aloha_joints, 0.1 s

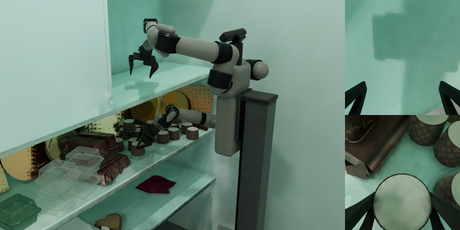R joints 7 -1 -48 -109 -4 62 4, 412 166 68, 52 48 -70, 68 -73 1, 61. L joints -100 54 -67 -106 103 82 12, 395 151 430, 29 2 -96, -66 -72 -22, 89. Camera -742 1469 858, 55 -76 -34, -81 -59 0
[-1.751, 0.942, -1.170, -1.847, 1.805, 1.438, 0.207, 0.99, 0.114, -0.012, -0.839, -1.908, -0.077, 1.074, 0.062, 0.68]

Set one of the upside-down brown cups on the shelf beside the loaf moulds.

[-1.751, 0.942, -1.170, -1.847, 1.805, 1.438, 0.207, 0.99, 0.129, -0.021, -0.840, -1.915, -0.099, 1.084, 0.039, 0.66]
